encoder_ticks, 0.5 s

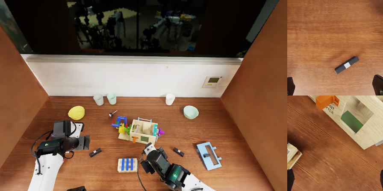R joints 50 46 26 -29 19 6, 197 -95 127, 64 28 -72, 54 -82 16, 90. L joints 10 58 56 -58 5 9, 246 283 199, 49 0 -87, 2 -100 0, 84. Camera -57 -32 886, 69 -3 -73, -1 -100 3
2621,2570,2349,1716,2262,2113,90,2167,2711,2688,1383,2100,2148,84

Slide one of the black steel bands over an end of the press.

2510,2439,2244,1739,2410,2246,91,2167,2711,2688,1383,2100,2148,85
